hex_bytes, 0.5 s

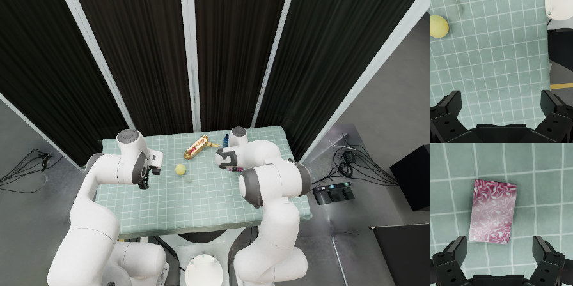R 128 1201 619, 0 100 -1, 2 -1 -100, 70. L -277 949 419, -2 100 0, -5 0 -100, 85. Camera 1265, 2 84 54, 100 -2 0

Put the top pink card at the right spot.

85679C9558008019142D3800800800800800800004
